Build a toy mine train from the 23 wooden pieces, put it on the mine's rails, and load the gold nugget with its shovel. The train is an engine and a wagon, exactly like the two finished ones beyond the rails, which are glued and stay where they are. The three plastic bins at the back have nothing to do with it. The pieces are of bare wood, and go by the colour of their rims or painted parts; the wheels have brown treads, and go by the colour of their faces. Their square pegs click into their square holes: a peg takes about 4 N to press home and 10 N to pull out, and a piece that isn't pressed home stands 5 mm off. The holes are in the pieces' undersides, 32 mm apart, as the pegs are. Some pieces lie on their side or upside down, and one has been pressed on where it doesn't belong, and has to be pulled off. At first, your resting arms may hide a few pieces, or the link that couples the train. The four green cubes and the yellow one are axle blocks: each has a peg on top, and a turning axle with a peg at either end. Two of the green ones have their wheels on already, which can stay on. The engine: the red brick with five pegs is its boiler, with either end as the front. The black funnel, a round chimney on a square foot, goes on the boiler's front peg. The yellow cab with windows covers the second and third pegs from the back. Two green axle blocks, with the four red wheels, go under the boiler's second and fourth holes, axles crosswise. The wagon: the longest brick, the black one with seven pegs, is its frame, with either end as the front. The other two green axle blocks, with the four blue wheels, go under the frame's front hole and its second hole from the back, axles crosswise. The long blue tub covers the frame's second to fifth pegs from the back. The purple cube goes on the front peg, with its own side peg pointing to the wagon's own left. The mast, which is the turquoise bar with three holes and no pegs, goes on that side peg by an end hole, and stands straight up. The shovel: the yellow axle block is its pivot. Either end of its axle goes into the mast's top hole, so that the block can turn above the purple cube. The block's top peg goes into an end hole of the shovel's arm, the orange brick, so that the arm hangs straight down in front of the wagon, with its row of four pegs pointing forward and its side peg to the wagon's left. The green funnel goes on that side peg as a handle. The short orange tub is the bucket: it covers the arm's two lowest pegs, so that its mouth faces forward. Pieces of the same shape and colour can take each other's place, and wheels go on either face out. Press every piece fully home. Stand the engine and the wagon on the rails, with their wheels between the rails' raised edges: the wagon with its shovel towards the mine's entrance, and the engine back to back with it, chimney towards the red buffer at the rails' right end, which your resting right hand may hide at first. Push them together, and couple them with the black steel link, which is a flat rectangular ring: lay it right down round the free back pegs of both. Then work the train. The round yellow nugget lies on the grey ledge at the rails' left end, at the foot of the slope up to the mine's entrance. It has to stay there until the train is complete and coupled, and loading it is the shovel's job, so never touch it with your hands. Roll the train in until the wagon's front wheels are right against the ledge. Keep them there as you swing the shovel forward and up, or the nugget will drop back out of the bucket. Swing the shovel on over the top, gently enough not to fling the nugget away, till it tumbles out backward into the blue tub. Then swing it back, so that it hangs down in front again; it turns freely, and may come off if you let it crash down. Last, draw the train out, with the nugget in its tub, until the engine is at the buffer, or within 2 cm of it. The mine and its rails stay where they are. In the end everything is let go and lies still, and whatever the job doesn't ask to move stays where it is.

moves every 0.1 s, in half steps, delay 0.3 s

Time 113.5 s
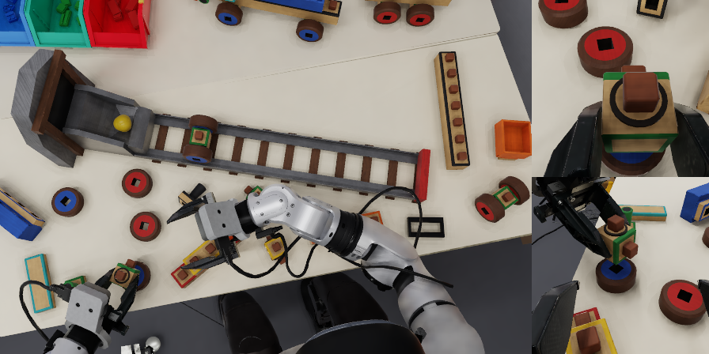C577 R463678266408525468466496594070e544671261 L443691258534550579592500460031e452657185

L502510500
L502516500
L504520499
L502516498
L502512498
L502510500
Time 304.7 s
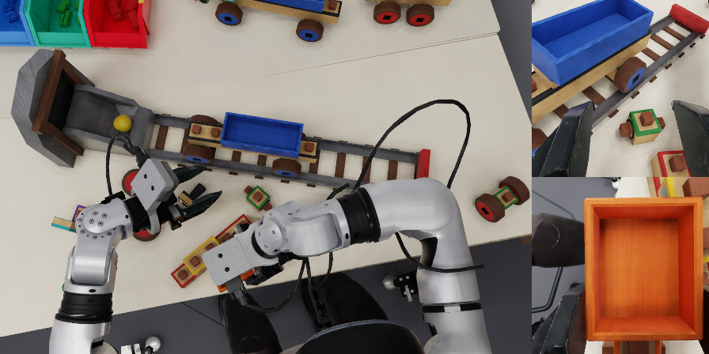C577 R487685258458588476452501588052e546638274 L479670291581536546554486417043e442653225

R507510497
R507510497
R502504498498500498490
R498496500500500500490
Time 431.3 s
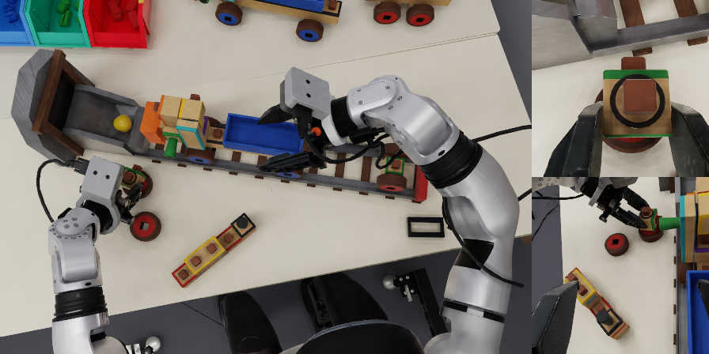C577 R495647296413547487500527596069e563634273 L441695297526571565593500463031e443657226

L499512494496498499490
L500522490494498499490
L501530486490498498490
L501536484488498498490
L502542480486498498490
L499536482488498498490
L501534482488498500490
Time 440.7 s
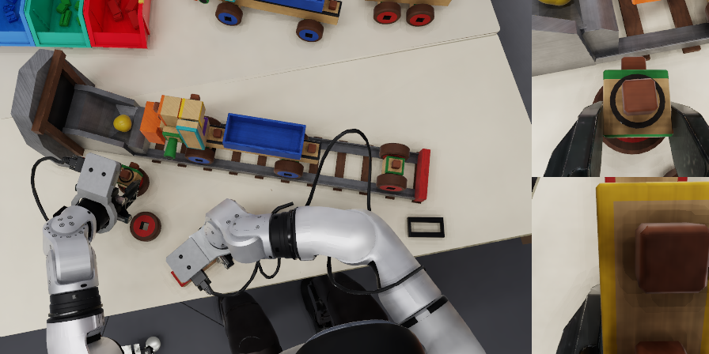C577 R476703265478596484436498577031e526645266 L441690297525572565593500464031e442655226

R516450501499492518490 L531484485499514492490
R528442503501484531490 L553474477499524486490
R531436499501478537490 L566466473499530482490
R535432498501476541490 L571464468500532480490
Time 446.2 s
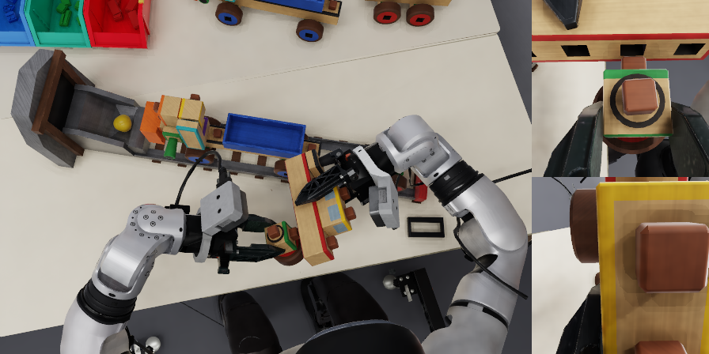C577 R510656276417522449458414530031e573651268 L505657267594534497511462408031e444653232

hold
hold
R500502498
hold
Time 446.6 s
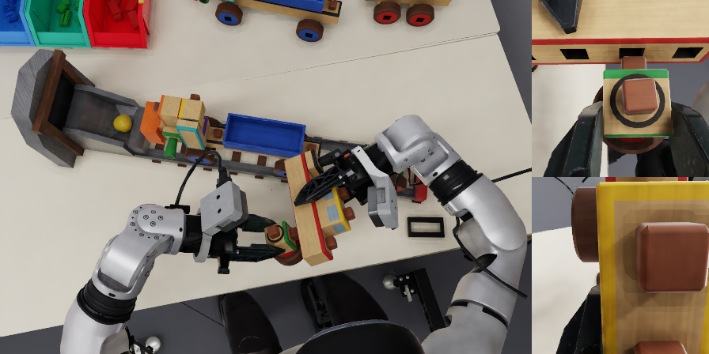C577 R510657276417523449458414530031e573651268 L505657267594534497511462408031e444653232

R498502498
R496502497
R494504497
R494504497
R496504497
hold
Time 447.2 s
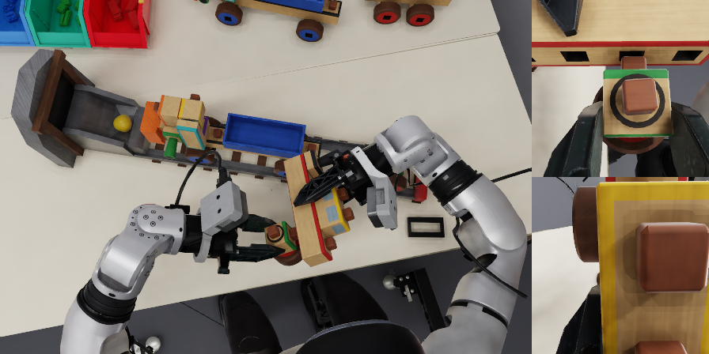C577 R510657275417523449458414529031e573651268 L505657267594534497511462408031e444653232

hold
hold
R494504497 L500498500
R489506496 L502496500502502498490
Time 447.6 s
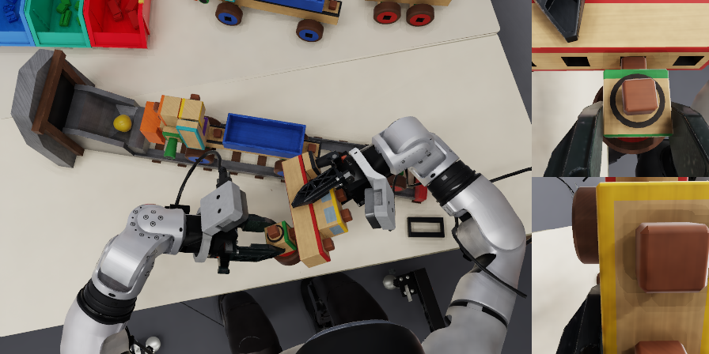C577 R509657275417523449458414529031e573652268 L505657267594534497511462408031e444653232

R487508494 L504494499
R489510494498500498490 L504492499503504496490
R489510492 L506490501505504495490
R489510492499498496490 L508488499507504495490
R493508495 L506488501507502495490
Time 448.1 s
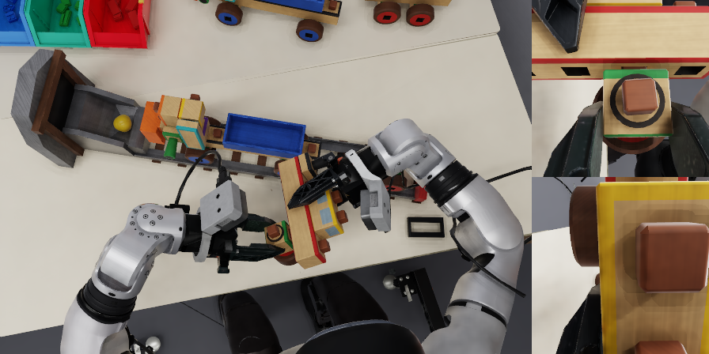C577 R508658275417522449458414530031e572652268 L505657267594534497511462408031e444653233

R495506495 L506486501507502495490
R495506495 L506486501507502495490
R495506495 L508486501507502495490
R496504497 L504492501505502497490
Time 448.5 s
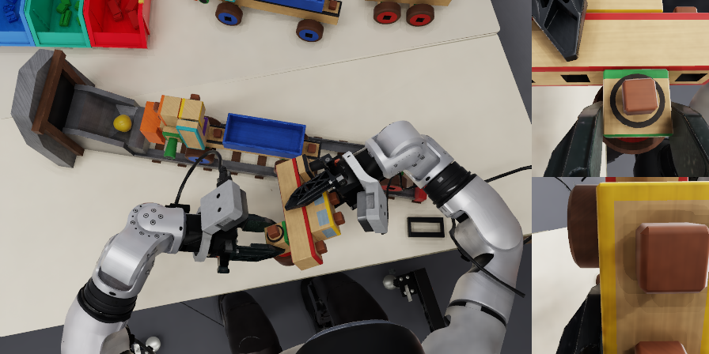C577 R507658274417523449458414530031e572652268 L505657267594534496510461409031e444653233

R498500500500498500490 L500498500502500498490
R500498500 L500500500502500500490
R500500500
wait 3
L500498500502500500514
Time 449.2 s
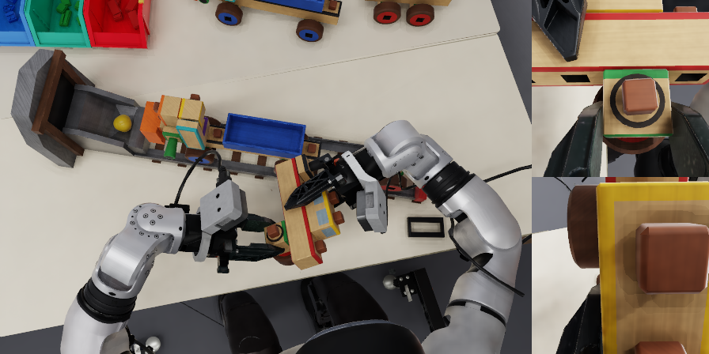C577 R507658274417523449458415530031e572652268 L505657267594534497511461409031e444653233

L500498500502500500514
L500498500500500500512
R500494502
R500494502
R500496502
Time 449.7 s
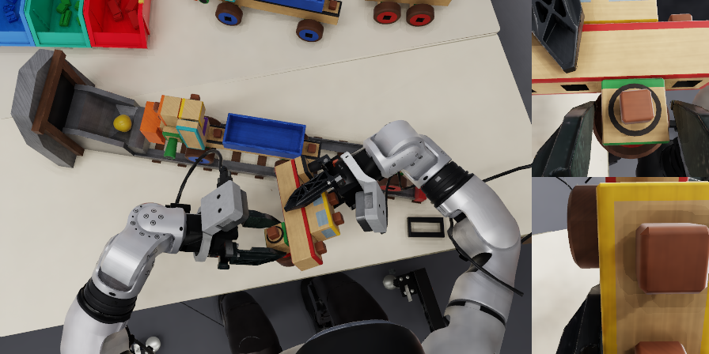C577 R507659274418524448456415530031e572653268 L505657267594534497510463408043e444653233

hold
L484496501
L469490501
L447480503
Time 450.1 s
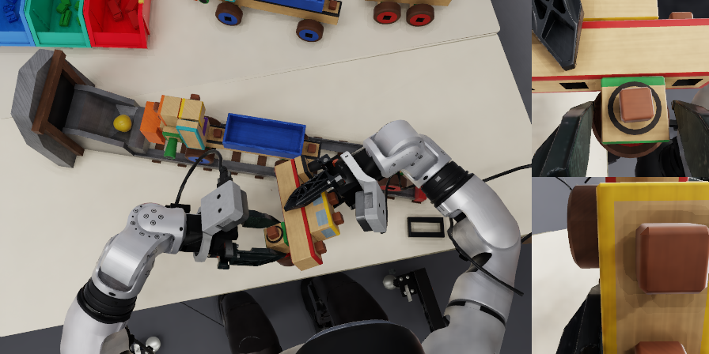C577 R507659274418524448457415530031e572652268 L505657267594534496510462408043e444652233

L432474506
L422494506506490503500
L422516504509480506500
L425530501511474508500
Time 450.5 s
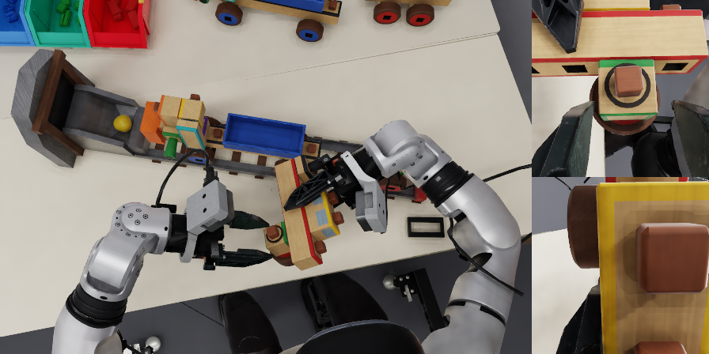C577 R507659274418523448457415530031e572652268 L499655267594534495510461409043e442650230

L427528501516474511500
L433524502516476511500
L433526502518474513500e498472445
L431528502518472513500e502476445
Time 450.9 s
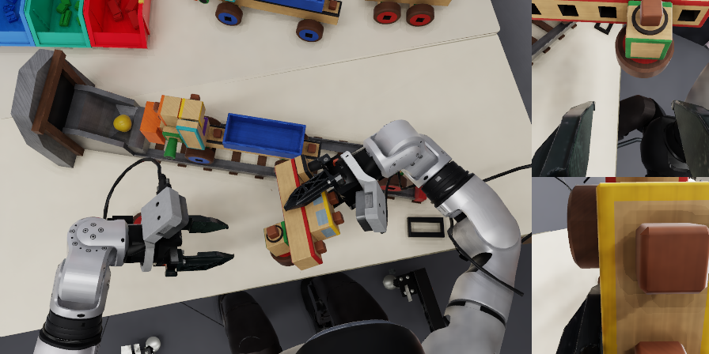C577 R507659274418523448457415530031e572652268 L485659267592538507523462410043e440647220

L440522503518476511500
L444520506521474510500
L438532505520472516500
L445532502514474515500
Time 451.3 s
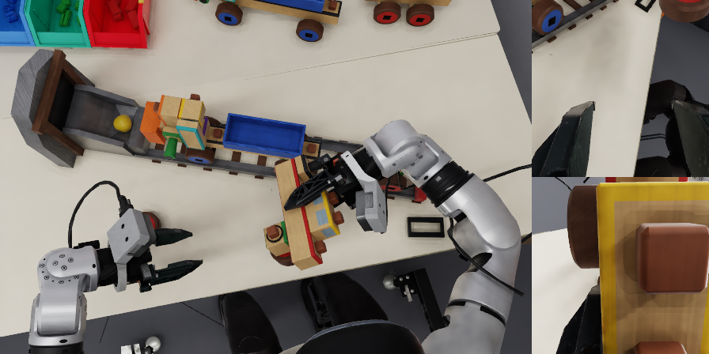C577 R507659274418523448457415530031e572652268 L473667265587544524540467415043e440644210

L442534504513474517500
L439542501511470516500
L447540499510474514500
L447544501510472514500
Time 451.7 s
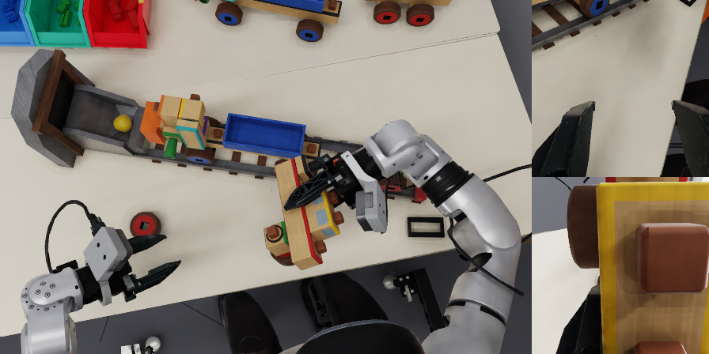C577 R507659274418523448457415530031e572652268 L464672266579546541556477420043e441647203

L447550503509472516500
L453548500508474514500
L457548500506478513500
L461546501504478511500
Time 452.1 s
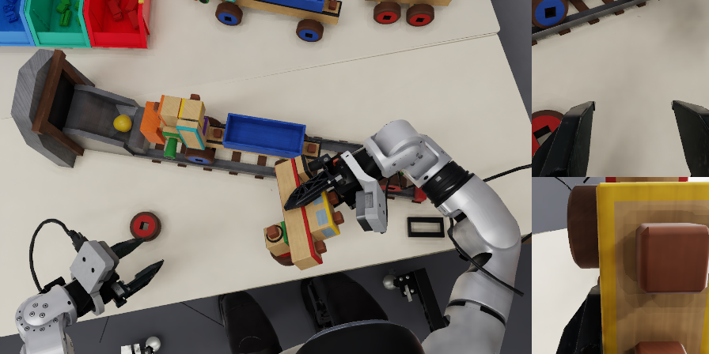C577 R507659274418523448457415530031e572652268 L454680266567548557570485430043e443652199

L463546501502480511500
L469538501503484509500
L480528498501490506500
L484524499501492506500
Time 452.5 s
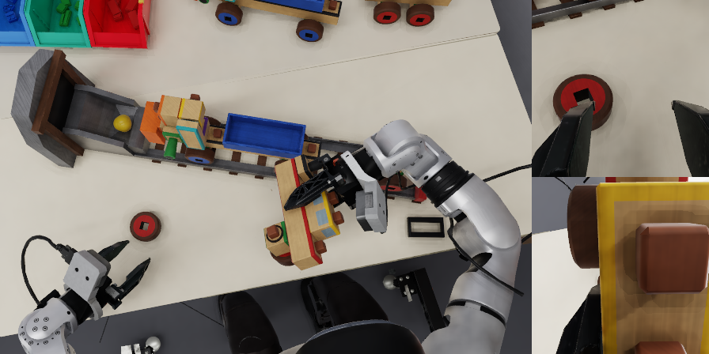C577 R507659274418523448457415530031e572652268 L447687266555549568580492441043e445656197

L488522500499494506500
L488520500499492504500
L490520498499494504500
L490518498499494504500
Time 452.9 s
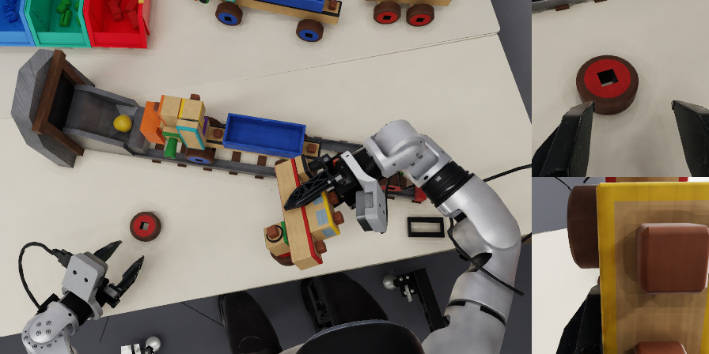C577 R507659274418523448457415530031e572652268 L443691267548549573584496447043e446659197

L490518498499494504500
L490518498499494504500
L494514497
L499510496
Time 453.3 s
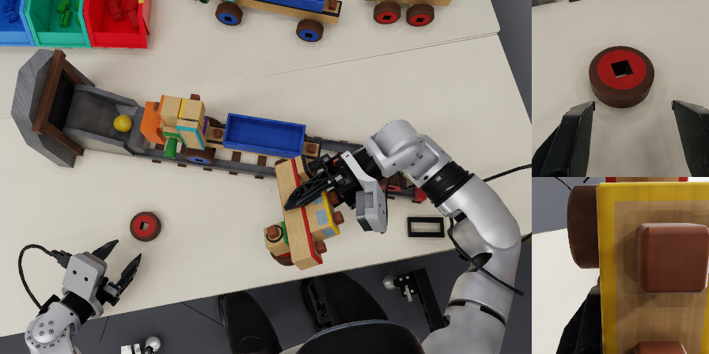C577 R507658274418523448457415530031e572652268 L441694268544549575587498450043e446660197

L501506494
L501506494
L501504494
L501504494
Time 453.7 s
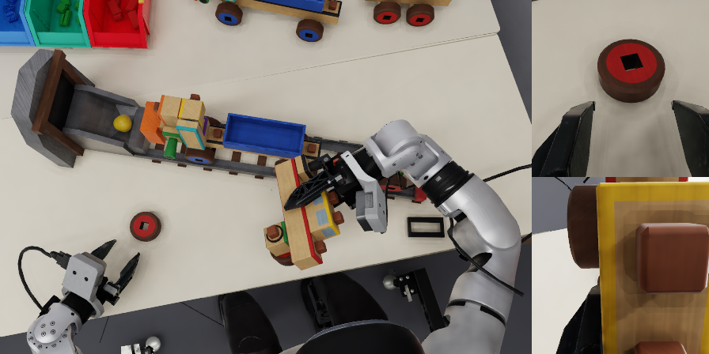C577 R507658274418523448457415530031e572652268 L440695268542550576588499453043e447661197

L501504496
hold
hold
hold
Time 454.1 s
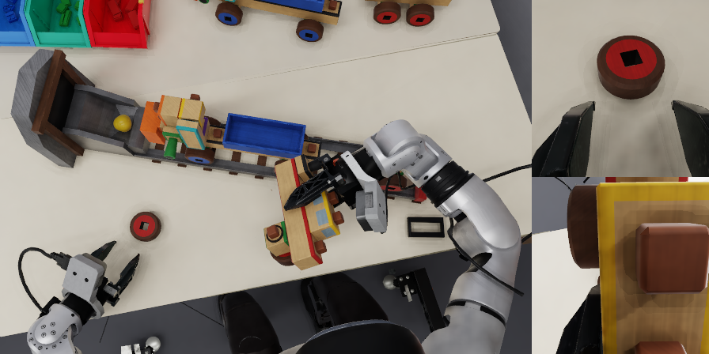C577 R507658274418523448457415530031e572652268 L440696268541550576588499453043e447661197

L502500500500500500525
L502500500500500500525
L502500498500500500514
hold
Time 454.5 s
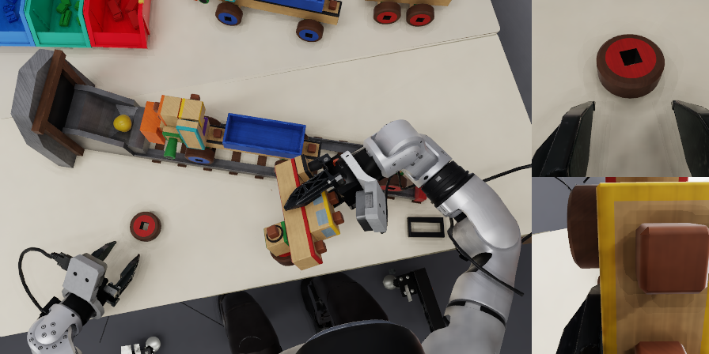C577 R507658274418523448457415530031e572652268 L440696268541550576588499452048e447661197

hold
hold
hold
L501502506
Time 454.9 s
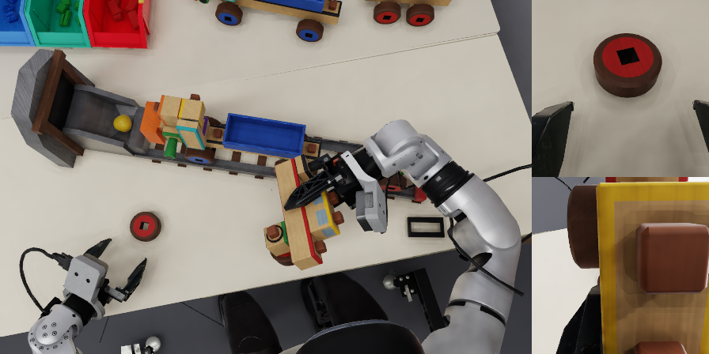C577 R507658274418523448457415530031e572652268 L440696267542551575588499452068e447661197

L504504511
L506508513
L508514510500500502500
L506512509
L506510509
L508508512
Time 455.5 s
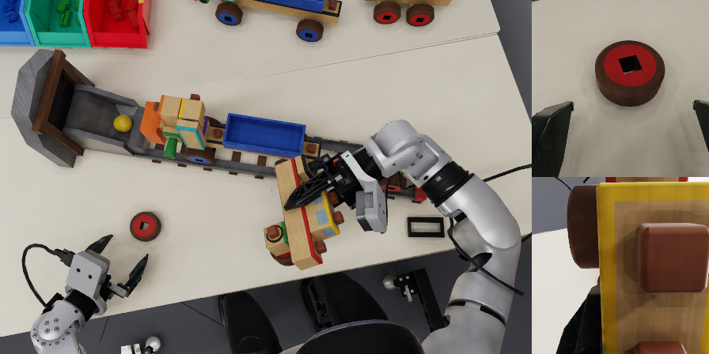C577 R507658274418523448457415530031e572652268 L441696269542550576588500452068e447662198

L510510512
L510512512
L508512510
L508510512
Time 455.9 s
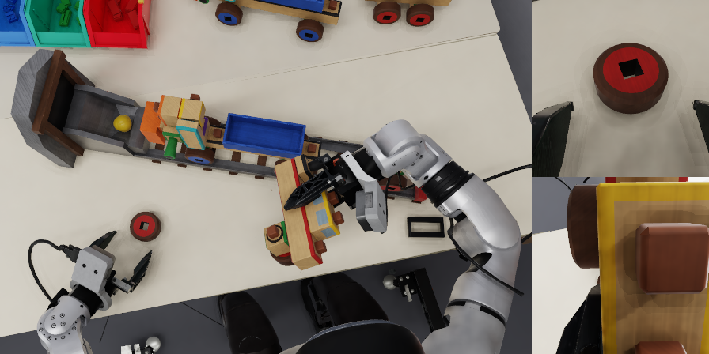C577 R507658274418523448457415530031e572652268 L442698271541550576588501452068e447663199

L506512511
L506512511
L506514511
L506512509
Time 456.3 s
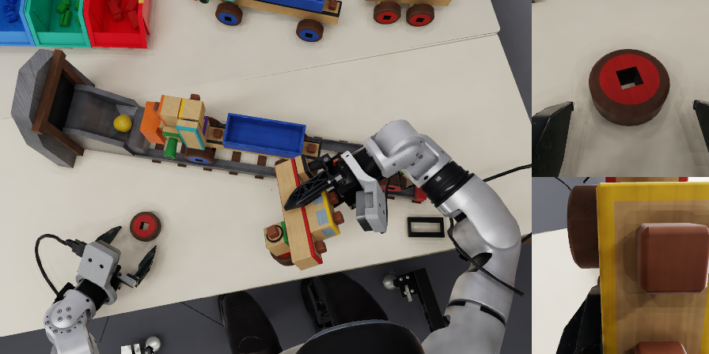C577 R507658274418523448457415530031e572652268 L444699273541550576588501452068e447664200

L506512509
L506512511
L508512514
L508514514
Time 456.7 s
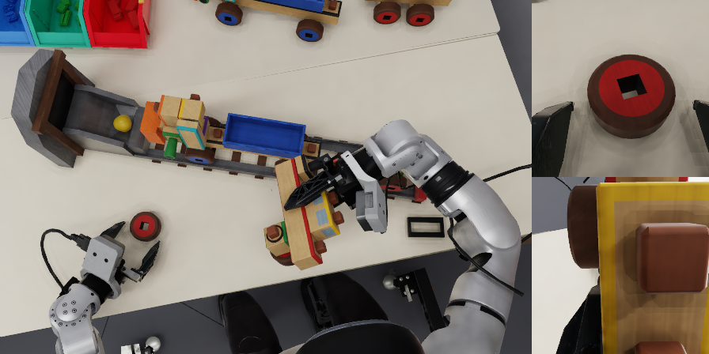C577 R507658274418523448457415530031e572652268 L445700275541550576588501452068e447666202

L506512509
L505508505
L502506502
L502502502
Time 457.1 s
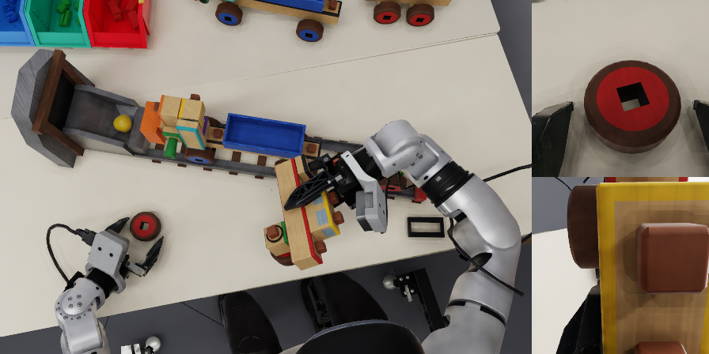C577 R507658274418523448457415530031e572652268 L446702278541550576588501452068e448667204

hold
hold
hold
hold
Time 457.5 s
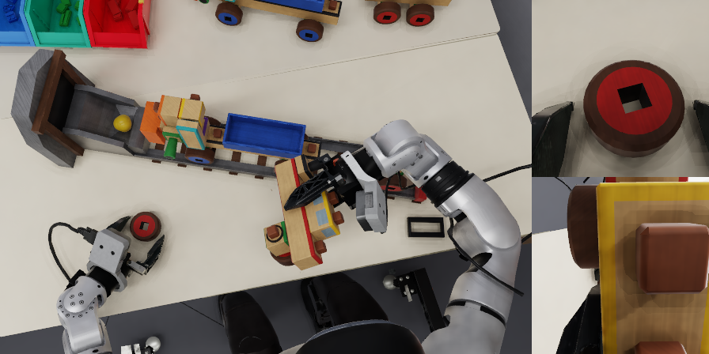C577 R507658274418523448457415530031e572652268 L446703278541550576588501452068e448667204

hold
hold
L500502500500502500460
L500500500500502500460
L500500500500500500460
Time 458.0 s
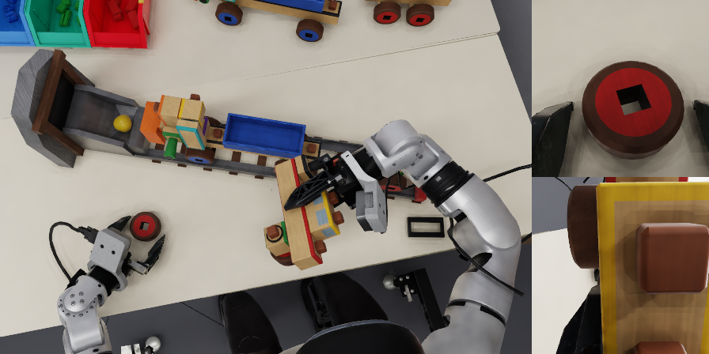C577 R507658274418523448457415530031e572652268 L446703278541550576588500452068e448667204

L502500498500500500460
L502500498500500500460
L500500500500500500460
L500492500
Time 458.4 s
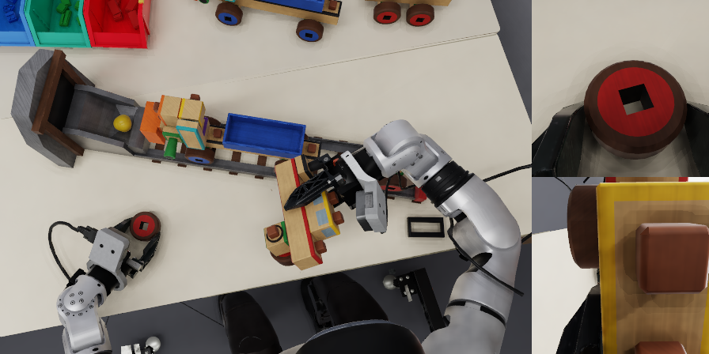C577 R507658274418523448457415530031e572652268 L446703278541550576588501452051e448667205

L500482500
L500468500
L497454504
R495502505506510499490 L513440508501504494490
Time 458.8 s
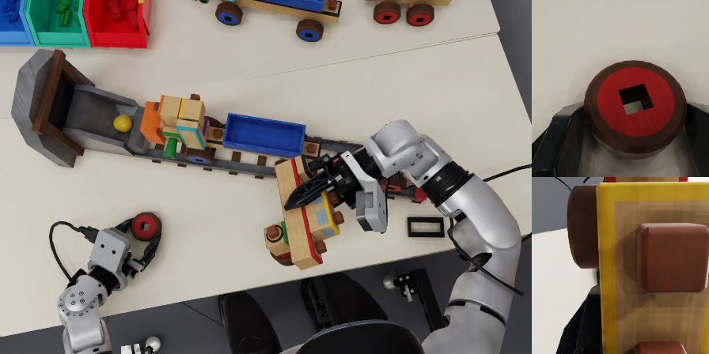C577 R507658274418523448457415530031e572652268 L446703278542551575587500451051e447667204

R492502511511518496490 L526428515500510488490
R490508512516522493490 L537422519499514484490
R488512512514522490490 L541420520497514481490
R487512514514524490490 L543420520496514479490
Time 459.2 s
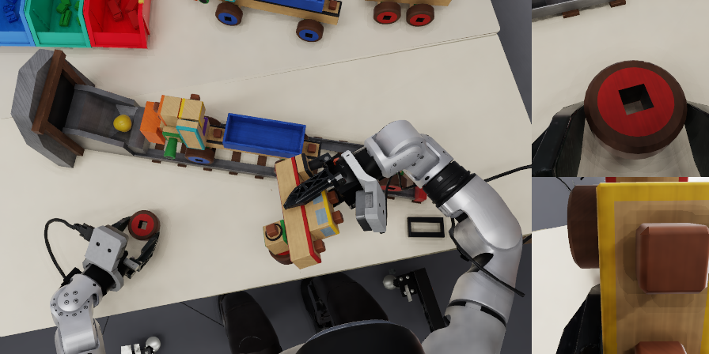C577 R507658275416524452458414530031e573652268 L447695278543551574587499450051e446663204

R490508510509516494490 L528446511497508485490
R490508510511516494490 L530448514497510485490
R490510510511518494490 L536442517497512483490
R491512515516524493490 L543428520495516481490
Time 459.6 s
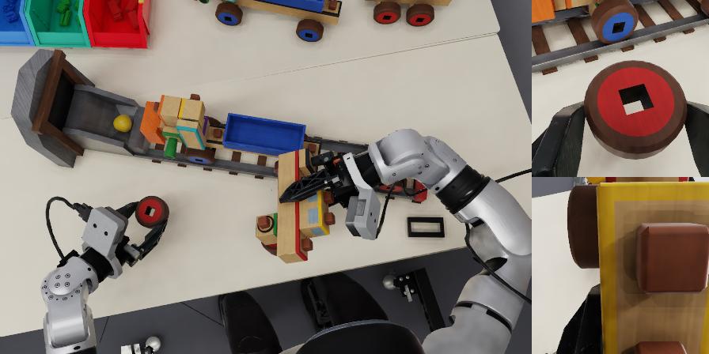C577 R505659277412532465458414528031e577650266 L454683282554548569582490443051e443658207

R494508511511516496490 L531458510495510485490
R492508511511518496490 L533462510493512484490
R490508512511520494490 L540454515493514481490
R489510514514524492490 L549440519492518476490
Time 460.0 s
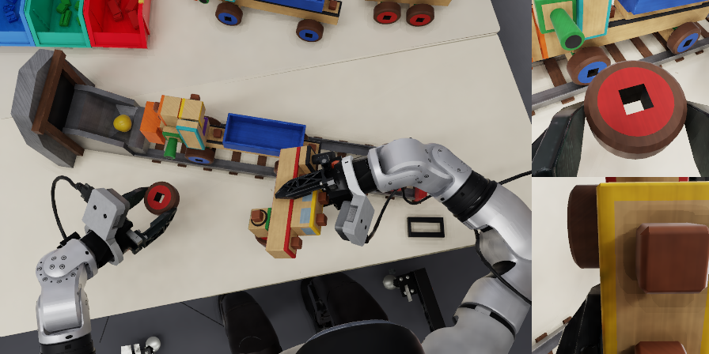C577 R503661279410537478458413527031e579649265 L460672285563543564576482437051e441655213

R489508518516526493490 L554446516490518476490
R490508521518526493490 L558454517488518475490
R491508519518526491490 L558460515490518476490
R494506513511516494490 L537478509491512482490
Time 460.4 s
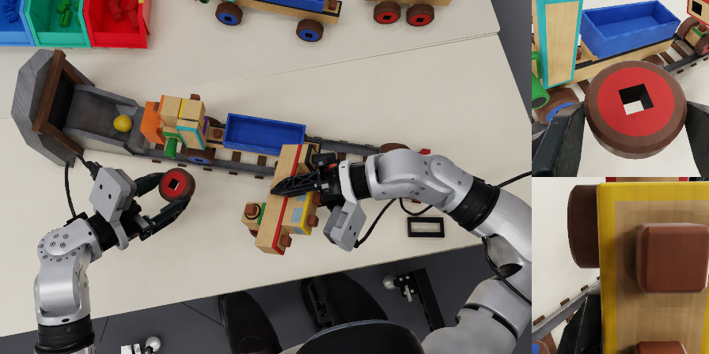C577 R502662281409541490458413526031e581647264 L468663288574537557567474431051e441653220

R493504515511518494490 L531484506492510486490
R492504519513520494490 L531482506494508487490
R489504516516522493490 L535478508496510487490
R492504513511516494490 L525482507498506489490
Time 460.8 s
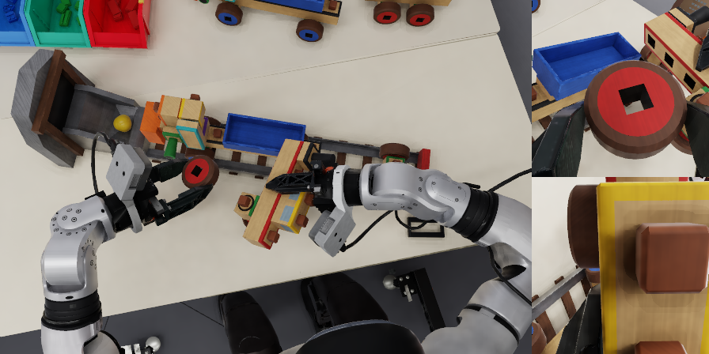C577 R500662284410544505458413525031e581647264 L477657291583530547556463426051e442652228

R491502517513518494490 L513488504499504494490
R491502519514520492490 L506492503
R489500518516522493490 L502492502
R493502517512518492490 L502492502
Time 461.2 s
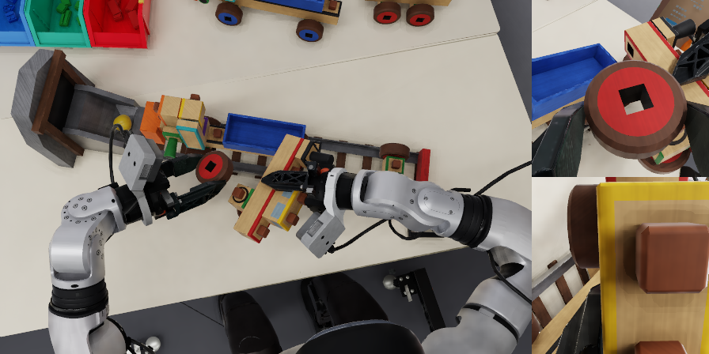C577 R498662286413546517458412524031e580646264 L482655292586527543550458424051e443652231

R493500517511518494490 L502492502
R493498517511518494490 L502492502
R493496517513516494490 L502494502
R498498514509512496490 L502496500
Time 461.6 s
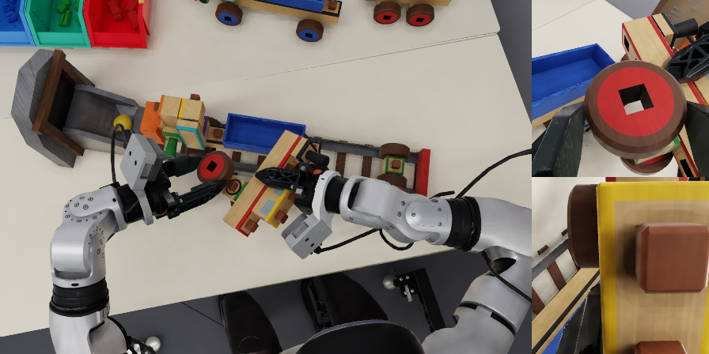C577 R496662288417548529457412523031e577646267 L482655292587526542550457424051e443652231

R500500510507506497490
R501500506
R499498504
R499498504
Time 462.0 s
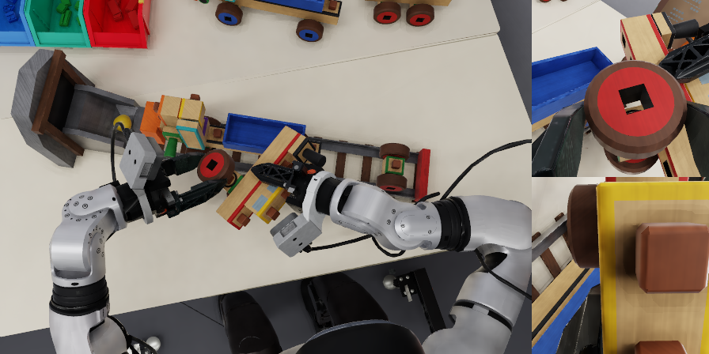C577 R495662290421549536457413522031e574646268 L482654292587525542549457424051e444652232

R499498504
hold
hold
hold
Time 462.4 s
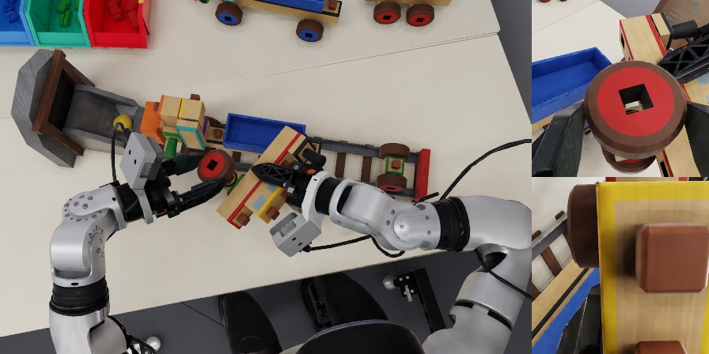C577 R495662290421549537456413522031e574646268 L482654292587525542549457424051e444652232

hold
hold
L502504500502508498490
L506508501503516494490
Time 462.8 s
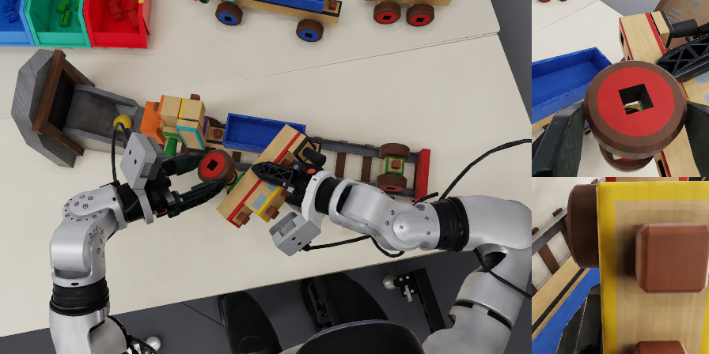C577 R495662290421548538456412521031e574646268 L482654292587525542549457424051e444652232

L506516503503512496490
L502520500
L500516498
L502512498
L502510500
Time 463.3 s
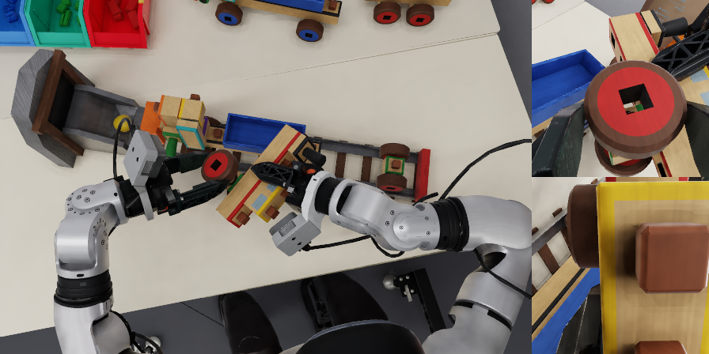C577 R495662290421548538456412521031e574646268 L484654292590522537543457420051e444653233

L502510500
L500510500
L500508500
L500506500
